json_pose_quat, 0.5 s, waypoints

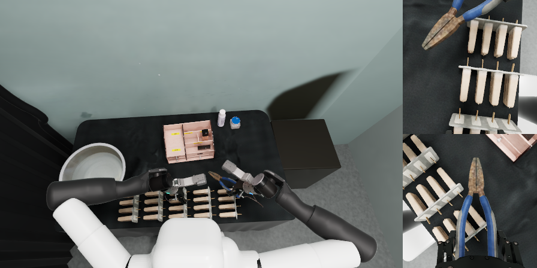R 320 -174 195, 24 33 -91, 79 -61 -1, 65. L 305 57 142, 5 -31 -95, -99 -16 0, 72. Camera 54 -21 1227, 47 -1 -88, -2 -100 0
{"right": {"position": [0.320, -0.174, 0.195], "rotation": [0.097, -0.879, -0.428, -0.184], "gripper": 0.065}, "left": {"position": [0.305, 0.057, 0.142], "rotation": [0.103, 0.753, -0.639, 0.121], "gripper": 0.072}}

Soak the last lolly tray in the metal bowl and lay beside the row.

{"right": {"position": [0.420, -0.007, 0.196], "rotation": [0.065, -0.939, -0.228, -0.251], "gripper": 0.054}, "left": {"position": [0.332, 0.241, 0.191], "rotation": [0.106, 0.791, -0.585, 0.145]}}
